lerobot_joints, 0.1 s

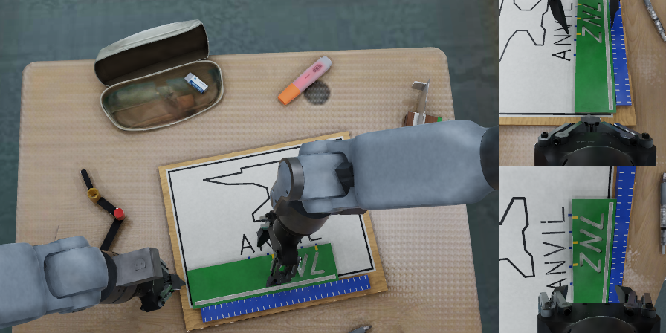R joints 26 73 -103 91 -116 26 27, 314 17 65, -24 27 -93, -97 -16 20, 70. L joints -21 -34 108 -107 -47 14 8, 291 157 36, 6 -42 -90, -99 -15 0, 0. Camera 110 50 1324, 28 -1 -96, -4 -100 0
{"right_j1.pos": 25.9, "right_j2.pos": 72.7, "right_j3.pos": -102.8, "right_j4.pos": 90.6, "right_j5.pos": -116.3, "right_j6.pos": 26.2, "right_j7.pos": 26.8, "right_grip.pos": 68, "left_j1.pos": -20.7, "left_j2.pos": -33.8, "left_j3.pos": 108.4, "left_j4.pos": -107.0, "left_j5.pos": -46.8, "left_j6.pos": 14.1, "left_j7.pos": 7.7, "left_grip.pos": 0}

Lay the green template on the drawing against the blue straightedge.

{"right_j1.pos": 25.9, "right_j2.pos": 72.7, "right_j3.pos": -102.8, "right_j4.pos": 90.6, "right_j5.pos": -116.3, "right_j6.pos": 26.2, "right_j7.pos": 26.8, "right_grip.pos": 68, "left_j1.pos": -19.6, "left_j2.pos": -34.7, "left_j3.pos": 108.3, "left_j4.pos": -106.3, "left_j5.pos": -47.1, "left_j6.pos": 14.2, "left_j7.pos": 6.8, "left_grip.pos": 0}
